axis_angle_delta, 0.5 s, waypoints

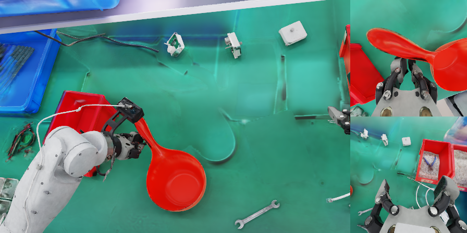R 467 -354 221, 82 19 -54, 25 -97 3, 120. L 405 173 89, 38 -23 -90, -52 -86 0, 0. Camera 147 -203 857, 39 32 -86, 13 -95 -30

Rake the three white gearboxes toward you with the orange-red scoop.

left position: 5.4 -10.5 0.3; rotation: 0.15 0.17 -0.97 18.2
